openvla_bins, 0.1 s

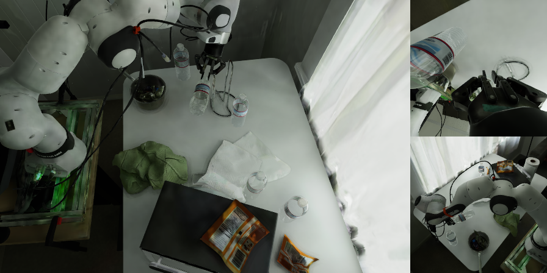R 0 -255 1157, -27 75 61, 96 25 11, 23. Camera 1005, 1 -46 -89

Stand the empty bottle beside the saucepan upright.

123 127 120 138 129 127 0
